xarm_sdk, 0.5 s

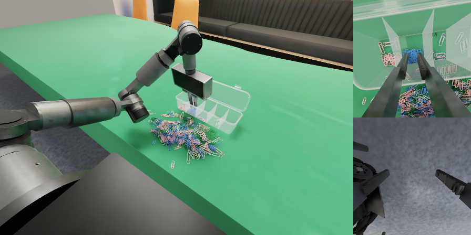R 180 -378 -498, 10 -5 -99, 5 -100 6, 92. L 605 274 38, 20 -5 -98, -21 -98 0, 18. Base. Head 35 42. Camera 130 32 447, 61 43 -67, 57 -82 0
right.set_servo_cartesian([179.6, -378.4, -497.6, 176.7, -5.3, 3.0])
right.set_gripper_position(850)
left.set_servo_cartesian([605.2, 274.0, 37.8, 179.8, -11.6, -12.1])
left.set_gripper_position(163)
base.move(0.0, 0.0, 0.0)
head.move(35.0, 41.9)

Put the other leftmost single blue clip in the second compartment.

right.set_servo_cartesian([179.6, -378.4, -497.8, 176.7, -5.3, 3.0])
left.set_servo_cartesian([606.2, 274.8, 47.2, 179.9, -11.7, -12.0])
left.set_gripper_position(165)
head.move(34.9, 41.9)
